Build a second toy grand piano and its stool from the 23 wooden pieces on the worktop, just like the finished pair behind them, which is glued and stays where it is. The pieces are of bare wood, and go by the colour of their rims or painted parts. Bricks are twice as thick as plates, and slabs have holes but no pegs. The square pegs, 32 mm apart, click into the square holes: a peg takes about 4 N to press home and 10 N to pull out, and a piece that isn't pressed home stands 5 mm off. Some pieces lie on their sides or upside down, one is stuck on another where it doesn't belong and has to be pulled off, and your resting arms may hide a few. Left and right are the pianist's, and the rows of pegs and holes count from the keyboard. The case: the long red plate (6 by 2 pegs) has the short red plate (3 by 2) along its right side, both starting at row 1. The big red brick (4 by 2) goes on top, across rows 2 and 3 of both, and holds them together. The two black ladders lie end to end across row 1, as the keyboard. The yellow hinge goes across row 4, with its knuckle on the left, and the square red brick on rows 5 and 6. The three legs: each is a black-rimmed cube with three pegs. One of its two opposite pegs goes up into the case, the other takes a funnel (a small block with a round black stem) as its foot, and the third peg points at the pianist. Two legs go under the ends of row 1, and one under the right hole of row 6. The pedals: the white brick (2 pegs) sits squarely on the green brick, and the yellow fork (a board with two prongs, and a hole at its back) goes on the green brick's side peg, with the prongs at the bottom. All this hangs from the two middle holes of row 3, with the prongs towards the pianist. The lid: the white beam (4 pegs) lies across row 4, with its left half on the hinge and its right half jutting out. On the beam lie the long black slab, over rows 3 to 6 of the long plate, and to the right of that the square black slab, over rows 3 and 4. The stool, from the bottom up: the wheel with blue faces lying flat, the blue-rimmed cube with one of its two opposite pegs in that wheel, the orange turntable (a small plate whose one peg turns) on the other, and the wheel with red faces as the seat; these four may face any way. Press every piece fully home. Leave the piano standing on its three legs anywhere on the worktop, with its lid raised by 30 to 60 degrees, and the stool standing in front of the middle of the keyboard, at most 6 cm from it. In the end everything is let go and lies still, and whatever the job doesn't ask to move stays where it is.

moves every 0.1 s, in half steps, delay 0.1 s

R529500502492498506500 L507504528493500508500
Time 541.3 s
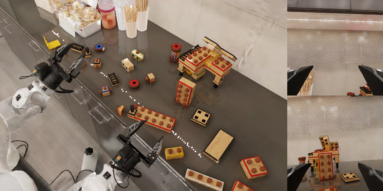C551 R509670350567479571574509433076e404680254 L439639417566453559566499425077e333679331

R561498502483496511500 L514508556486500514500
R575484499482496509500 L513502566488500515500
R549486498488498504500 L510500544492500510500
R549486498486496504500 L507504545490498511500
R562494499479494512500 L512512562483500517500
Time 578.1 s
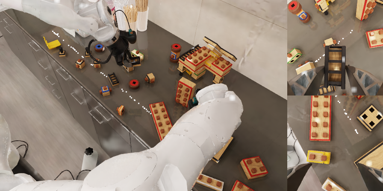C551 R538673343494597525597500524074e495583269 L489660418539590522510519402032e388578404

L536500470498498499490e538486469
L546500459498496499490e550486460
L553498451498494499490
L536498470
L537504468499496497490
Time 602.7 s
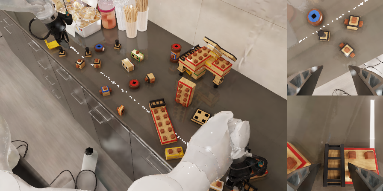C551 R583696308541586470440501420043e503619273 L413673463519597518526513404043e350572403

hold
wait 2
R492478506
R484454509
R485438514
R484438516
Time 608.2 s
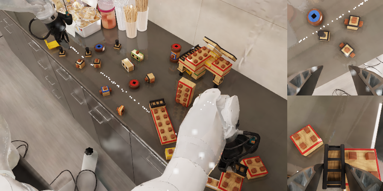C551 R571678319541588477454499411030e503611268 L413673463519597518526513404043e350572403

R467490539503490499490
R470490538502490501490
R461490546502488501490
R450492557503486499490
R468492537501492498490
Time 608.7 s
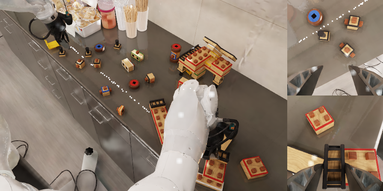C551 R560679330542589483464499407030e503610269 L413673463519597518526513404043e350572403

R468490537501490498490
R459490545503488499490e498482516
R451490555503486499490e498480523
R471490534501492498490
R468494536501490498490
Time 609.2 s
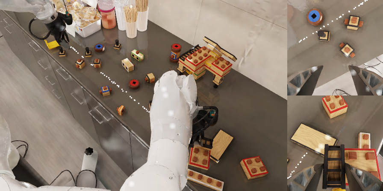C551 R549678341543589488473500404030e503608273 L413673463519597518526513404043e350572403

R459494545501488498490
R449492554501486498490
R468492536503492499490
R468492536503490499490
R459492545501488498490
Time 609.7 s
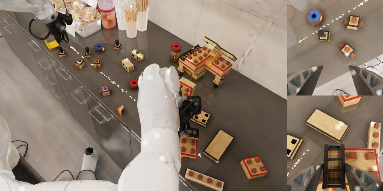C551 R539678350545589492482500402030e502607279 L413673463519597518526513404043e350572403

R448494556501486498490e494484540
R468494537501492498490
R470492536501492498490
R461492546503488499490
R452492553503486499490
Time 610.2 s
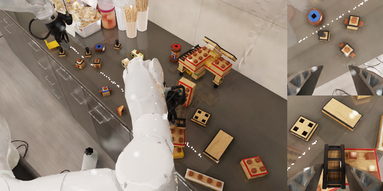C551 R528678361545589496492500400030e501605286 L413673463519597518526513404043e350572403

R468494536501492498490
R466494537501492498490
R459494545501490496490
R449494554501486496490
R468494536501490498490
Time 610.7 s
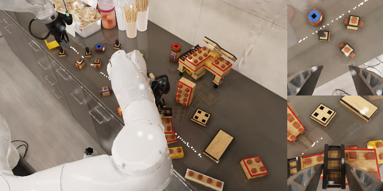C551 R517678372547589501502500400030e499605295 L413673463519597518526513404043e350572403

R470494536503492499490
R461494546501490496490
R449494554501486496490
R470494536503492499490
R475508534503492499490
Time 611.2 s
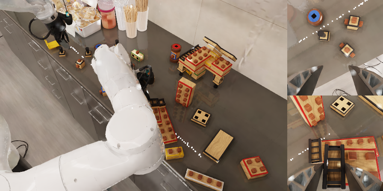C551 R506678382547588506512500401030e496605304 L413673463519597518526513404043e350572403

R469520540501490496490e481502536
R463526538499488496490e480502540
R478516526501492496490
R493518514
R501524509501498498490
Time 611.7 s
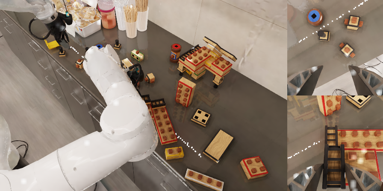C551 R498684390548587511521501402030e492606311 L413673463519597518526513404043e350572403

R502524505
R502516505
R503512503501498498490
R505510504
R503510503
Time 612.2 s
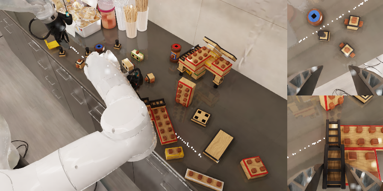C551 R498689390548587511522500402030e492609312 L413673463519597518526513404043e350572403

R502510505501498498490
R502510505
R503504503
R505498504
R504494506
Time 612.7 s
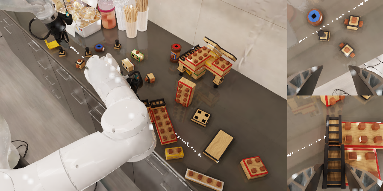C551 R497692390548587511523500403030e492610313 L413673463519597518526513404043e350572403

R505494504
R505494504
R505494504
R503496503
R503496503
R501496503
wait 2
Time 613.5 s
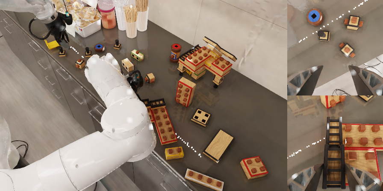C551 R498692391548587512523500403030e492610313 L413673463519597518526513404043e350572403

hold
R500506500
R500512500
R499518497
R499520496498498499490
R499520497
R499516497
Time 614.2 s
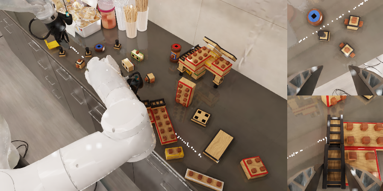C551 R498694391549586512524500403030e492611313 L413673463519597518526513404043e350572403

R499510497
R501504498
R499504497
R499504497
hold
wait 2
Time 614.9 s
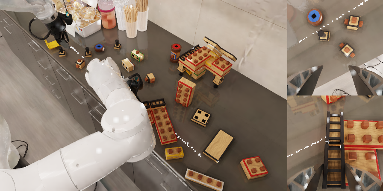C551 R498696391549586512524500403030e492612314 L413673463519597518526513404043e350572403

R504502499
R508504501
R508504501
R506504500
R504502499
hold
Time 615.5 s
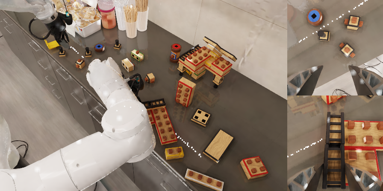C551 R499696391549586512524500403030e492612313 L413673463519597518526513404043e350572403

hold
hold
R501500496
R501500496
hold
R501502498
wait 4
R501500498500500500515
R501500498500500500515
R501500498500500500512
R497498503
R497498503
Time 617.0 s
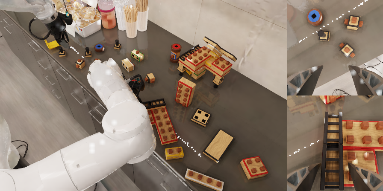C551 R499697391549586512524500403044e492612313 L413673463519597518526513404043e350572403

R499498504
R499498504
R489474500
R482452498
R479438499
R480440497
R489464500
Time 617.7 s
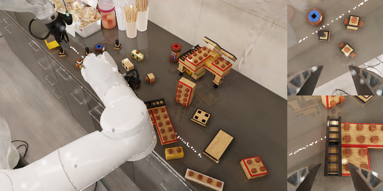C551 R495688390549587512524499403044e492608313 L413673463519597518526513404043e350572403

R499488502
hold
hold
R527498501506488496514
R550496503512476489514
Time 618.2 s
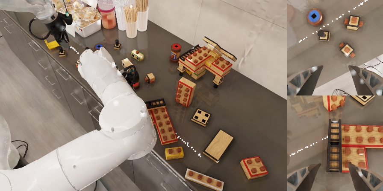C551 R495685391549586514526501404047e492606311 L413673463519597518526513404043e350572403

R562496499514472486507
R561498500514468486500
R564498499512470483500
R565500497513472481500
R562500499513470481500
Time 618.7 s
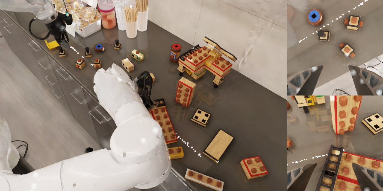C551 R511684392553575539552508415057e499605297 L413673463519597518526513404043e350572403

R565500495512472479500
R537500496507486487500
R531502496504488489500
R537496504508482484500
R542502496507486486500
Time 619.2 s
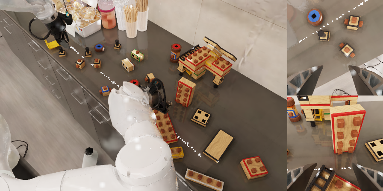C551 R523683393554563556569506427057e501606286 L413673463519597518526513404043e350572403

R524502498505492493500
R522502497503494492500
R523500500503494491500
R524502498503496492500e503514486
R518502498504494495500e503514486
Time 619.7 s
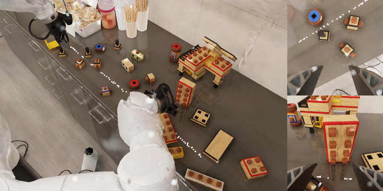C551 R530682392555555563575502433057e502607282 L413673463519597518526513404043e350572403

R515502499504494495500
R517502500503496492500
R517502500502496494500
R513502498501496496500
R510502497
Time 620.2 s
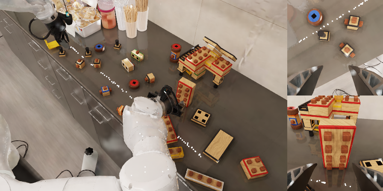C551 R534682393554551567578500437057e503609280 L413673463519597518526513404043e350572403

R505502498
hold
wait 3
R509516510
R516526521
R515526522
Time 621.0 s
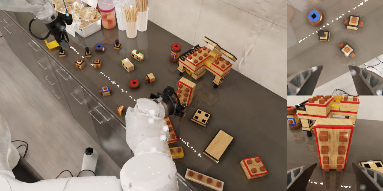C551 R536684394554550567578500437057e503610281 L413673463519597518526513404043e350572403

R511516517
R508514513
R506512513
R506510513
R504508512
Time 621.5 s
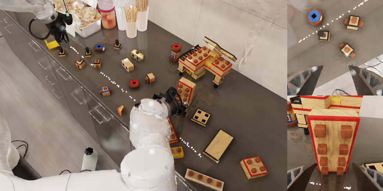C551 R539689397554550567578500437057e502613286 L413673463519597518526513404043e350572403

R505508510
R505510510
R503508510
R499504508502500501460
R498500506502500501460
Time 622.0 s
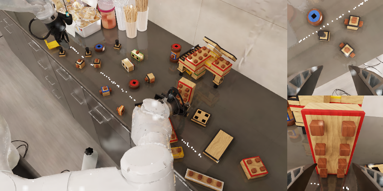C551 R540691399554550567578500437051e502614288 L413673463519597518526513404043e350572403

R499498504500500500460
R497498503500500500460
R497498503500500500460
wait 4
R500480500499500497490
R500462500495498496490
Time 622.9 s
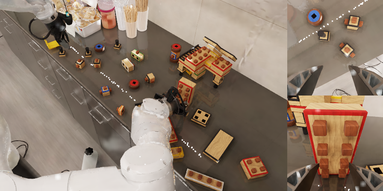C551 R540691399554550567578499437045e502614289 L413673463519597518526513404043e350572403

R503460499485492488490
R503468499477486481490
R499476497474482478490
R499478497472482477490
R497480497471482479490
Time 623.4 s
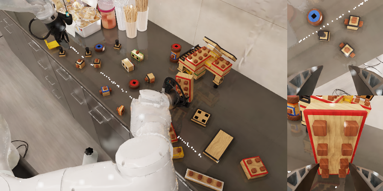C551 R539684399554555563583478448045e501606289 L413673463519597518526513404043e350572403

R494478498473482480490e494476504
R496480494472482482490e495478502
R491480495474482482490
R491480495473480480490
R488486492472480482490
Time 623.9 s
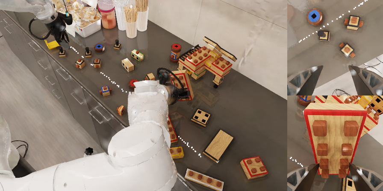C551 R537679397554562557583452472045e499598291 L413673463519597518526513404043e350572403

R489488490472480484490
R487490489472480484490
R487490489472480482490
R487492489472478484490
R487496489472478484490e488478509
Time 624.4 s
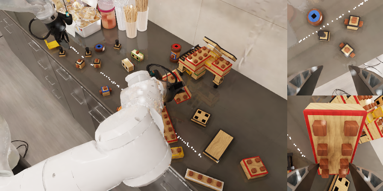C551 R533677395554568550577437503045e495590295 L413673463519597518526513404043e350572403

R488496487472478484490e488480509
R482498490473478486490
R487494489473478486490
R488498485471478486490
R488498485471476486490
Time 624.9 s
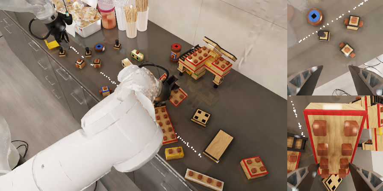C551 R529677392553573543565432535045e490583299 L413673463519597518526513404043e350572403

R488500487470476487490
R489498488472476488490
R489496488473476486490
R490496486472476488490
R488498487472476490490
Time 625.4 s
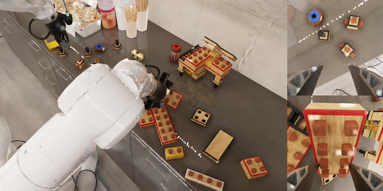C551 R524677389552578536546440565045e482576305 L413673463519597518526513404043e350572403

R492496487472476488490
R492496487474474489490
R492496487474476491490e476486513
R490500486471476492490
R489500490473474493490
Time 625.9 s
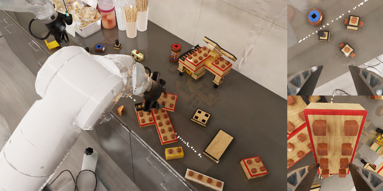C551 R520678386551582527523457587045e474571310 L413673463519597518526513404043e350572403

R491498488474474491490
R492498487474474491490
R491500488475474493490
R492502487474474495490
R493506489472474494490
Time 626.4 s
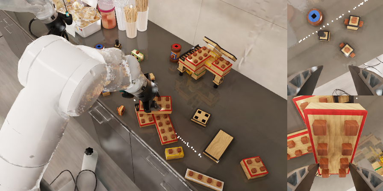C551 R515679383549585519496480598045e467569314 L413673463519597518526513404043e350572403

R496508492474474495490
R501512496484484497490
R506516496492494497490
R504516495494496498490
R503514497494496498490
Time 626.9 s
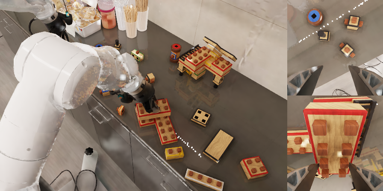C551 R514682382549586514480495598045e464570318 L413673463519597518526513404043e350572403

R504514499496496499490e511512504
R505514498496496499490e514512503
R503512497
R503504499
R504500501
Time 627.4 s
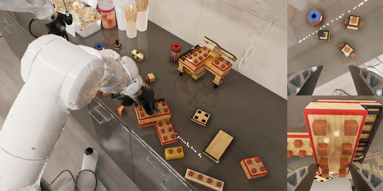C551 R513685381549586513477499597045e465572319 L413673463519597518526513404043e350572403

R504498501
R504498499
R504500499
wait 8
R499502504
R495504507498498499490
R494504506
R494502504
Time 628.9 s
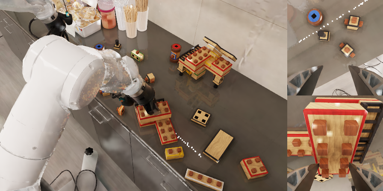C551 R514686382549586512477499597045e465573320 L413673463519597518526513404043e350572403

R495502502
R495502502
R495502502
R495500502
hold
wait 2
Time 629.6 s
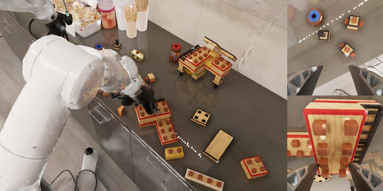C551 R514686382549586512476499597045e465573320 L413673463519597518526513404043e350572403

hold
R503500499
hold
R503502499
R503504499
R503506499
R504508499
R506508500
R506510502
R503510499
R503508499
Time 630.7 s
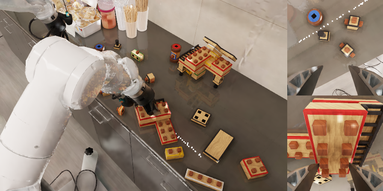C551 R514688382549586512476500597045e466574321 L413673463519597518526513404043e350572403

R503504499
Re510502495
Re508502494
hold
hold
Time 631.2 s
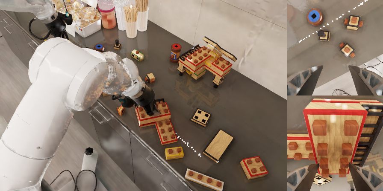C551 R514688382549586513476500597045e467575321 L413673463519597518526513404043e350572403

hold
R503500499502500501514
R503500499502500501514
R501500498500500500511
hold
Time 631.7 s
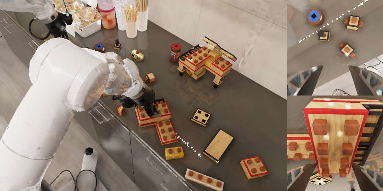C551 R514688382549586513476499597057e467574320 L413673463519597518526513404043e350572403

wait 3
R490476499
R482452498
R477440498
R476442496
R484468498
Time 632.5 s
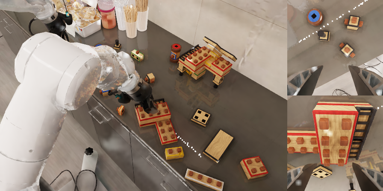C551 R511679381549586513476499597057e464569317 L413673463519597518526513404043e350572403

R496490501
hold
hold
hold
R498510499495500515460
R498518499492500529460
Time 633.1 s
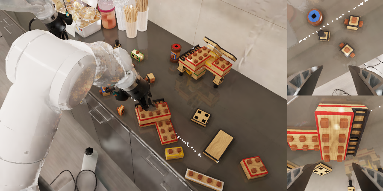C551 R509677381547587512476500597050e464568316 L413673463519597518526513404043e350572403

R508518503492502533460
R508518501492502533476
R508518503493502532492
R507520505492502533500
R507520505492502533500
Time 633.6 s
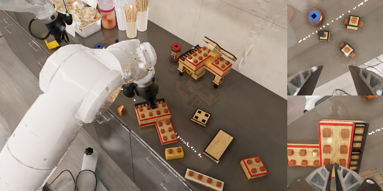C551 R509682381518598504475501597000e474575315 L413673463519597518526513404043e350572403

R506520506493502532500
R504522506498502518500
R504524506e516526502
R501518503
R499514502
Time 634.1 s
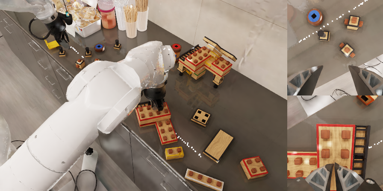C551 R509688381501600500476500597000e481586317 L413673463519597518526513404043e350572403

R501510503
R501508503
R500510500
R497512497499500502500
R496514494
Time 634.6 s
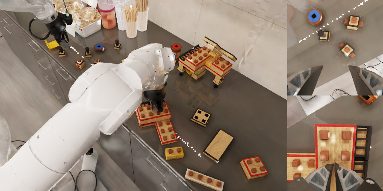C551 R509689381500600500476500597000e481587317 L413673463519597518526513404043e350572403

R494518492497500501500
R493522491495500502500
R491526488
R489528488
R488532485495500502500
R487536483494500504500
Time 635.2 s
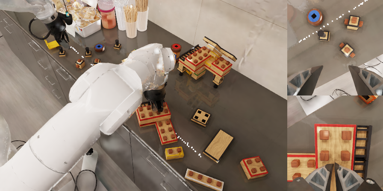C551 R509689381500600500476500597000e481588317 L413673463519597518526513404043e350572403

R487538483494498504500
R486542480492498504500
R485544478492500506500
R484544479492500506500
R486542480494498504500
R500500500500500500500
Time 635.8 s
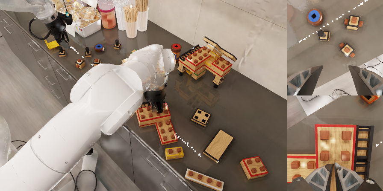C551 R509690380500600499476501597000e482588317 L413673463519597518526513404043e350572403

R500500500
R498508495
R498502493
R503496499
R502476501
